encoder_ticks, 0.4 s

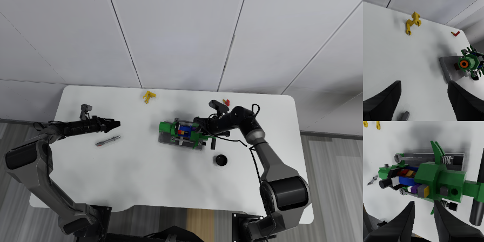R joints 15 103 -74 34 58 6, 348 -106 155, 5 53 -85, -12 -84 -53, 26. L joints 26 121 -60 -74 67 93, 393 278 89, 39 -79 -48, -41 -61 68, 70. Camera 58 -45 958, 38 3 -92, 5 -100 -1
2223,3222,1203,2440,2707,2111,26,2347,3428,1360,1204,2810,3101,70

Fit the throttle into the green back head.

2125,3214,1261,2560,2650,2275,27,2347,3428,1360,1204,2810,3101,70
